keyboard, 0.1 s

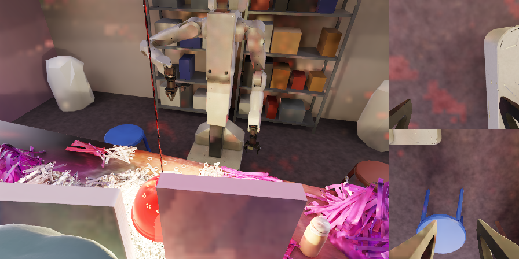R -165 782 1546, 1 100 0, -28 0 -96, 41. L 494 1306 1556, 3 98 -19, -92 10 38, 89. Base. Camera 986, 0 57 82, 100 0 0

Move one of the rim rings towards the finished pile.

B 4 2 0.0
